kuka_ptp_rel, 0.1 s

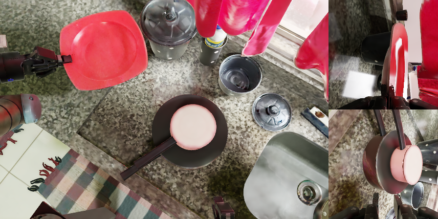R joints 98 -114 150 -168 -72 71, 349 -36 383, 58 41 -70, 58 40 71, 24. L joints 127 -71 131 -185 -154 143, 451 507 377, 74 -57 -35, 27 -22 94, 4. Camera 296 83 1108, 24 16 -96, 55 -84 0

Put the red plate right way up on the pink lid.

R: GRIP(23.5)
L: PTP_REL {A1 -3.33, A2 -0.79, A3 2.16, A4 -4.46, A5 0.99, A6 -3.41}
L: GRIP(0.1)
